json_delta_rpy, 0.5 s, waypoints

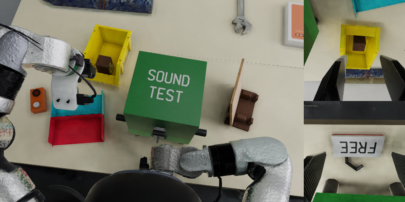R 177 -22 30, 6 -1 -100, 1 100 0, 79. L 348 190 192, 34 0 -94, 1 100 1, 39. Camera 81 -3 683, 40 4 -92, 11 -99 0

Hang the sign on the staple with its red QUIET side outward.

{"right": {"position": {"x": 0.0, "y": -1.5, "z": -15.8}, "rotation": {"roll": -0.4, "pitch": 0.4, "yaw": 0.0}, "grip": 0.98}, "left": {"rotation": {"roll": 0.1, "pitch": 0.0, "yaw": 0.1}, "grip": 0.49}}
